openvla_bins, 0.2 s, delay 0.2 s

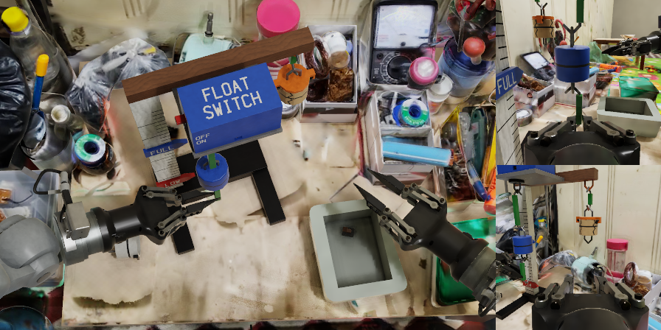R 178 25 1000, -72 -59 37, 69 -68 26, 31. L -55 51 1065, 89 -25 37, 38 86 -35, 9. Camera 1148, 0 -36 -93

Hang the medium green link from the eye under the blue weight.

128 128 128 128 128 128 82 128 128 128 128 128 128 77
